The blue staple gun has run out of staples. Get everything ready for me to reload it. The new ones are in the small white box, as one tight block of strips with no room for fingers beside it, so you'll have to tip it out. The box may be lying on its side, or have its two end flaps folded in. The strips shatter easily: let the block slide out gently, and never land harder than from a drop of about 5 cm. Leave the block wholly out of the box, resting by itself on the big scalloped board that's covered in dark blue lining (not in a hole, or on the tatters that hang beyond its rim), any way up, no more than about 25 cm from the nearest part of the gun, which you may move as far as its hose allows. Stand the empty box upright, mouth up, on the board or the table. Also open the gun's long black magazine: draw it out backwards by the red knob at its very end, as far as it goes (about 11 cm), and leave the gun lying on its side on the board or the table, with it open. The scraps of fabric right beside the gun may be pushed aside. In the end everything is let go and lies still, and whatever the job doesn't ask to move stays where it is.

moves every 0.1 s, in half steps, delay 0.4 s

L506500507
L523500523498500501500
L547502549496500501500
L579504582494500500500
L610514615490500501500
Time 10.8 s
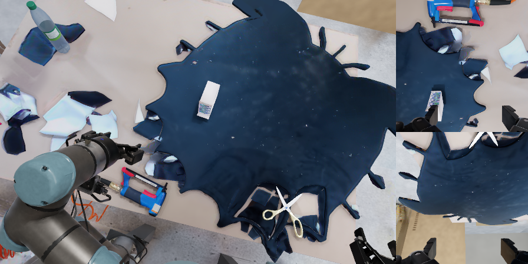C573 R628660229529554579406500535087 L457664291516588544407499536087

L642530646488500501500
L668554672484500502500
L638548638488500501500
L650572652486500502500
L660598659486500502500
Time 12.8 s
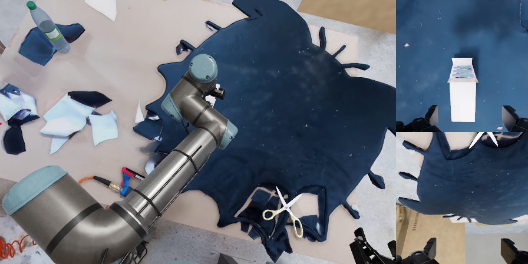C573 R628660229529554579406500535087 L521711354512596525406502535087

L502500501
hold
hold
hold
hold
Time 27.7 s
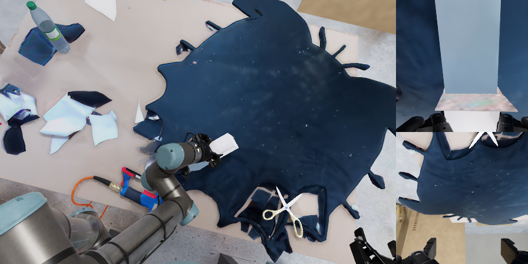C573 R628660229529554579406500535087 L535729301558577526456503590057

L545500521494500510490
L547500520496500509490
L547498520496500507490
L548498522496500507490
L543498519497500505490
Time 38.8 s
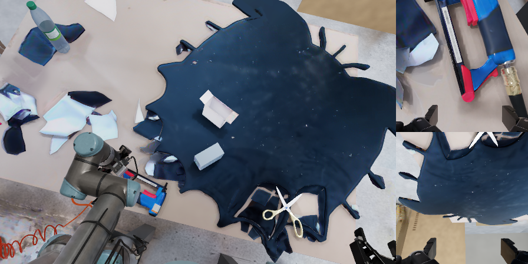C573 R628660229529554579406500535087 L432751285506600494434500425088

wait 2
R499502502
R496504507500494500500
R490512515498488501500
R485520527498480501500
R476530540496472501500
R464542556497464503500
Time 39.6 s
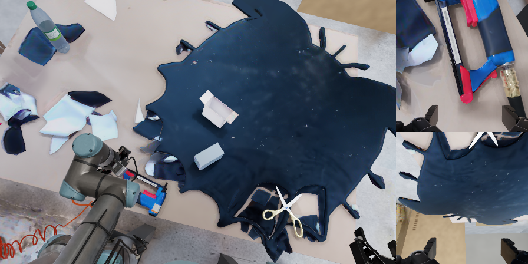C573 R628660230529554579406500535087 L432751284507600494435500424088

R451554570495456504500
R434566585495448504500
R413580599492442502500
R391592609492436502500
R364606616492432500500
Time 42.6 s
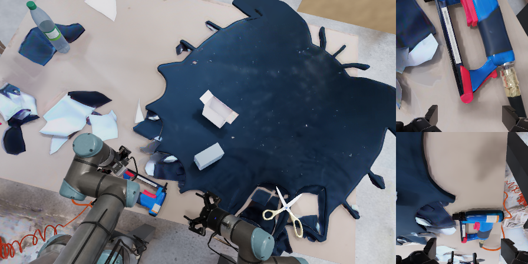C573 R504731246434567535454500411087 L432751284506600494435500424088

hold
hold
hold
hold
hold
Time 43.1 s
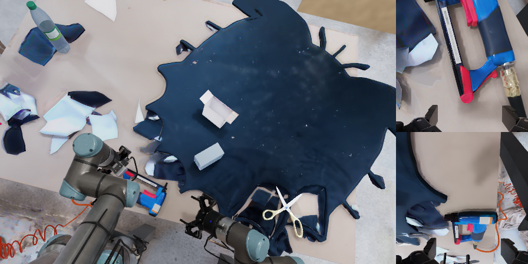C573 R501733244433567533456500410087 L432751284506600494435500424088

R491502505498500499500
R466508520496498495500
R424520540493498489500
R373534558492498486500
R319552566491498484500
R276568560491500484500
R313556543494500487500
R300562528497502490500
R310562511500504492500
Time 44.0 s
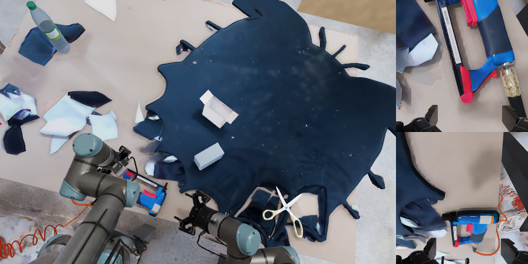C573 R493735247435570530457499410087 L432751284506600494435500424088

R339554503
R381538498
R427524497
R460512499
R480504501
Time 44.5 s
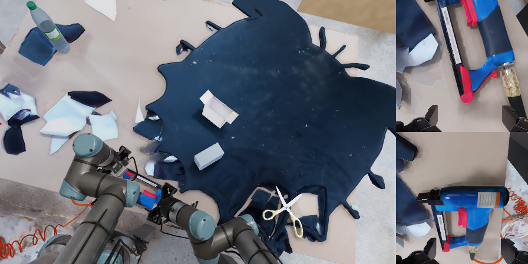C573 R464744254440575528457499410087 L432751284506600494435500424088

R490502503
R494500502
R499498502
hold
hold
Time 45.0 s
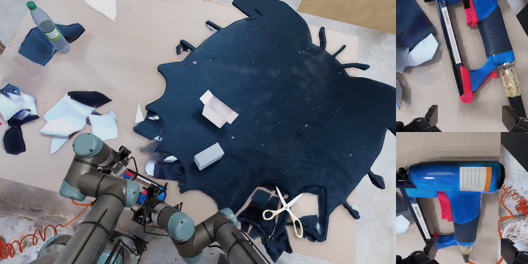C573 R453748253441576529456500410087 L432751284506600494435500424088

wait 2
R495508504500500500472 L500510500500500500460
R489516507500500500472 L501516502500500500460
R482524511500500500472 L501524502500502500460
R480530512 L502528501
R478530510500500500482 L502528499500502500469
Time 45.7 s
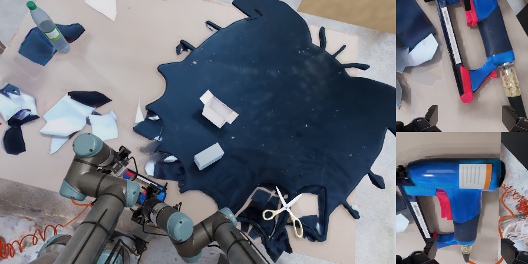C573 R452748253441576529456500410087 L432751284506600494435500424088

R480528510 L502526499500500500484
R482524509 L502522499500500500494
R484522509 L502520499500500500494
R485520506 L502520499
R485520506 L502518499
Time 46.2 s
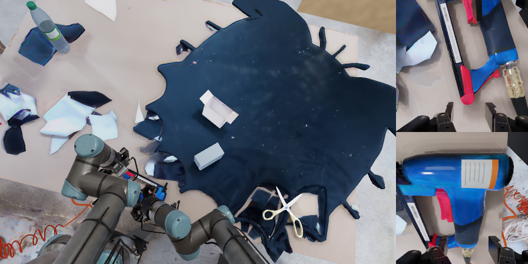C573 R450751255441576529455500410059 L432754284506600494434500425047

R487518506 L502518499
R487518506 L502516499
R489516505 L500514500
R491514505 L500512500
R490514503 L501512502
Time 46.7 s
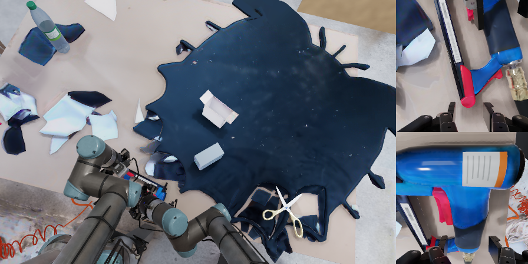C573 R448754256442576529455500410060 L432757284507600494434500425042

R492512502 L500510500
R492512502 L502510499
R492510502 L502510499
R492510502 L502508499
R494508502 L502508499
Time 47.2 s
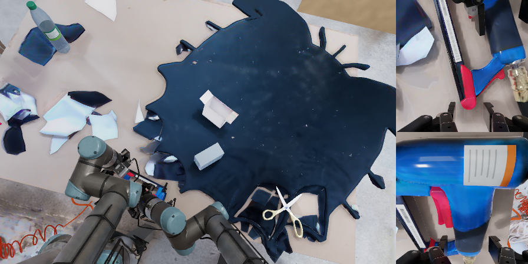C573 R446757257442576529455500410060 L432759285507600494434500425042

R494508502 L500508500
R494508502 L500508500
R494508502 L500508500
R494508502 L500508500
R494508502 L500508500
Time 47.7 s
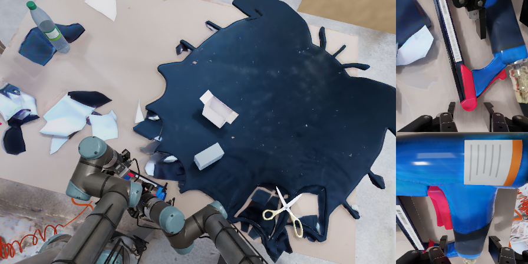C573 R445758258442576529455500410060 L432760284506600494434500425042

R494510502 L502508499
R494510502 L502506499
R494508502 L502506499
R496506501 L500504500
R496504499
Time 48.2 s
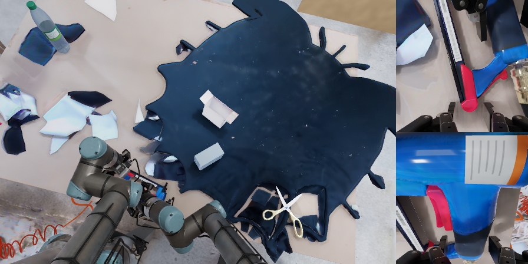C573 R445759258442576529455500410060 L432761285506600494434500425042

R498504499
hold
hold
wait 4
R500498500499500502460 L500500500500500500460
R500498500499500502460 L500500500500500500460
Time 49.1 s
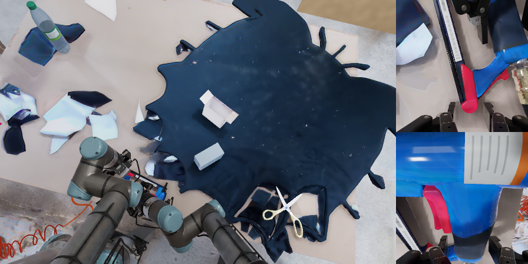C573 R444760258441576529456500410060 L432762285506600494434500425042

R500500500499500502460 L500500500500500500460
hold
R502502501500500500460 L500500500500500500473
R505502503499502498460 L501500498500500500479
R505502503499502498460 L501500498500500500479
R505502503499502498460 L501500498500500500479
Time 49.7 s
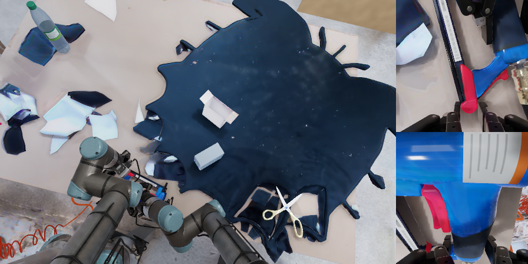C573 R444759258441575529456499410049 L432762285507600494434500425024

R505502503
R503502503
R503502503
R503502503
R503502503 L498500499
R503502503 L494500502
R503502503 L488500503
R503502503 L485500506
R503502503 L476500511
R503502503 L471500514
R503502503 L465500516
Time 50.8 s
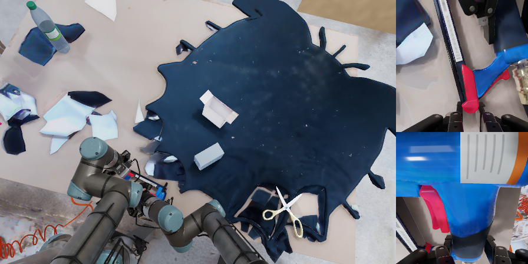C573 R444760258441575529456499410048 L432762285507600495434500425021

R503502503 L460500519
R502502501 L465500516
R502502501 L461500517
R502502501 L461500517
R502502501 L460500519
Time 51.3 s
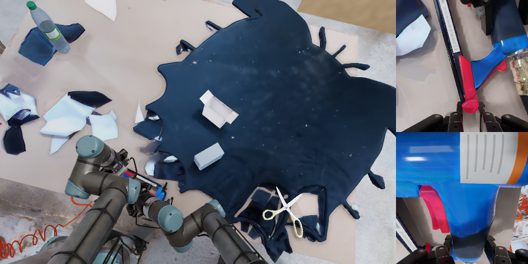C573 R444760258441575529456499410048 L429762286507600494434500425021

R502502501 L458500520
R502502501 L456500520
R502502501 L456500520
R502502501 L462500519
R502502501 L464500518
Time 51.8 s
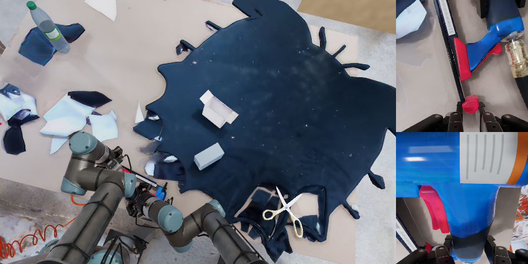C573 R444760258441575529455499410048 L424762289507600494434500425021

R502502501 L467500515
R502502501 L469500515
L471500514
L473500514
L475500513
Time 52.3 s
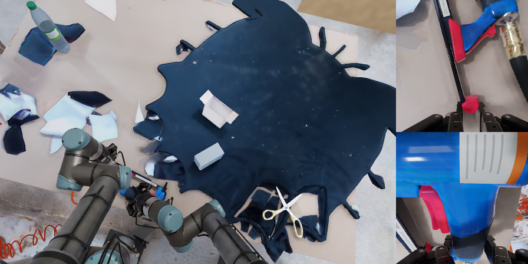C573 R444759258441575529455499411048 L418762292507600494434500425021

L478500510
L480498510
L482498509
R500500500 L500500500
hold
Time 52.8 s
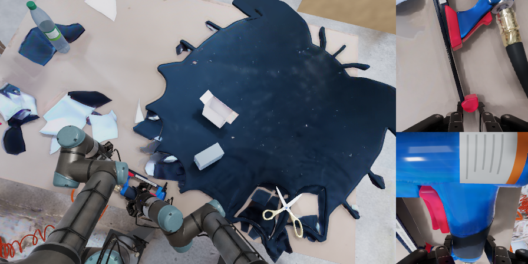C573 R444759258441575529455499411048 L414762294507600494434500425020

R500498500
R499496498
R501494498
R501494498 L502498499
R499494498 L500496500
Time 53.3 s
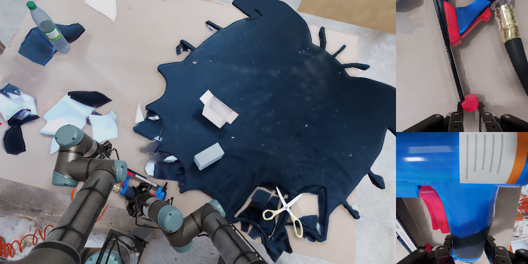C573 R444759258441575529455499411048 L413762294507600494434500425020

R499494498 L500494500
R499496498 L498494501
R500496500 L498494501
L499496502
L499496502
hold
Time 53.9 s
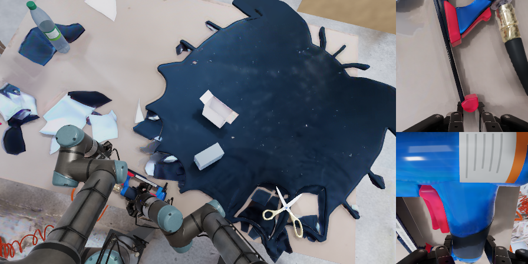C573 R444759258441576529455499411048 L413762294506600494434500425020

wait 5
L498500501
L495500504
L489502505
L487502506
L485502506
L487502506
L489502505
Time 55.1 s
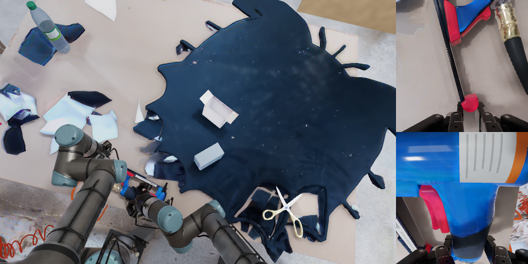C573 R444759258441576529455500411048 L412761295507600494434500425020

L489502505
L489502505
L491502505
L491502505
L491502505
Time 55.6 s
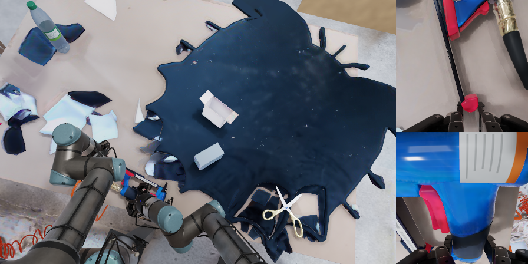C573 R444759258441575529455499411048 L411761295507600494434500425020

L493502504
L492502502
L492502502
L492502502
L492502502
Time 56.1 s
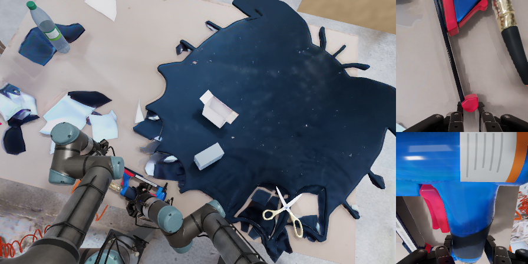C573 R444759258441576529455499411048 L409761296507600494434500425020

L493502504
L493502504
L493502504
L492502502
L494502502
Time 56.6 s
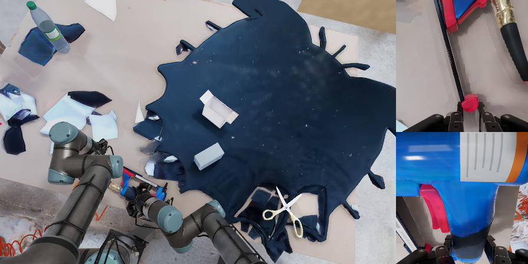C573 R444759258441576529455499411048 L408761297507600495434500425020

L494500502
L494500502
L497500503
L497500503
L497500503
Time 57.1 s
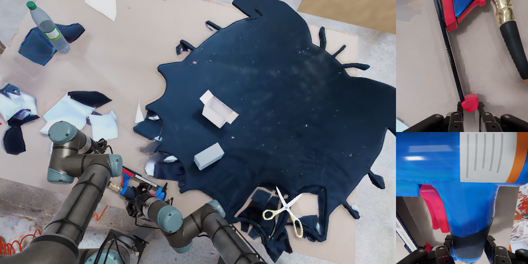C573 R444759258441576529455499411048 L407761297507600494434500425020

L497500503
L497500503
R500500500500500500516 L497500503500500500530
R502498499500500500516 L497500503500500500530
R502494499500500500516 L496494501500500500530
R502488499500500500516 L496490501500500500530
R502450499500500500516 L499452498500500500522
R501414498 L501414498500500500507
R501376498 L502374499
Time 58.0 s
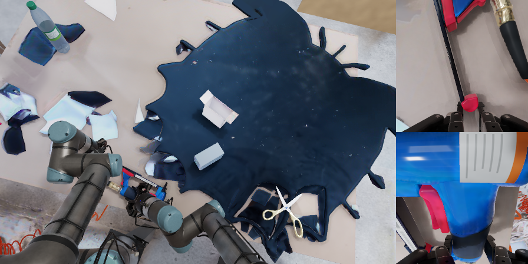C573 R444759258441575529455499411048 L407761297507600494434500425024

R502346499 L502346499
R502374499 L501374498
R502410499 L501410498
R502448499 L501448498
R502474499 L501474498
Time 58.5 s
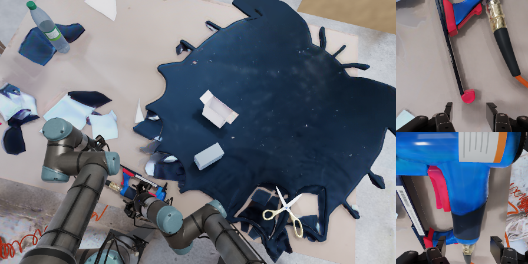C573 R444750258441575529455499411064 L407752297507600494434500425050

R502486499 L502488499
R502494499
hold
L500504500
R500504500 L500506500
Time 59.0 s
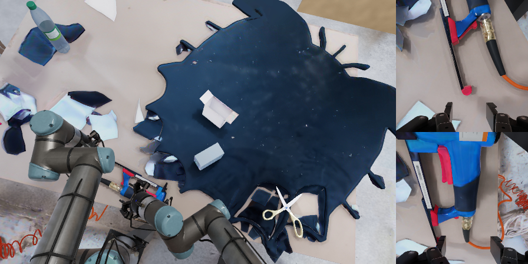C573 R444737258441575529455499411064 L407739297507600494434500425050

R500506500 L500506500
R500506500 L500506500
R500506500 L499506498
R500506500 L499504498
R500504500
hold
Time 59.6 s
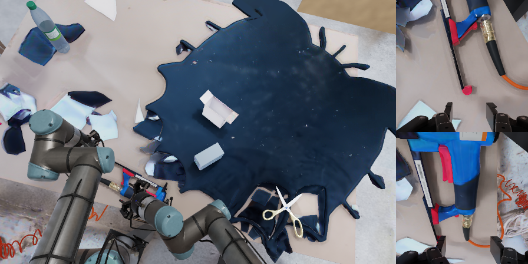C573 R444736258441575529455499411064 L407738297507600494434500425050

hold
hold
hold
hold
hold
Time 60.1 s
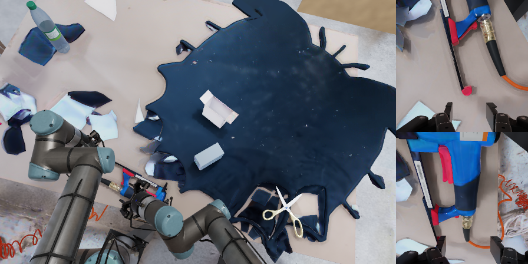C573 R444736258441575529455499411064 L407739297507600494434500425050

hold
hold
hold
hold
hold
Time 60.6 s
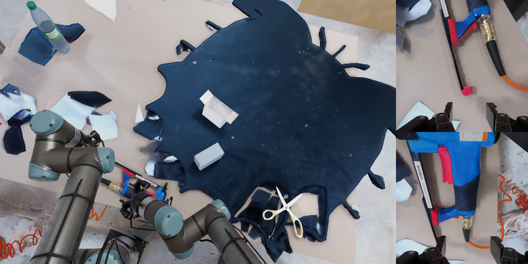C573 R444737258441576529455499411064 L407739297507600494434500425050

hold
hold
hold
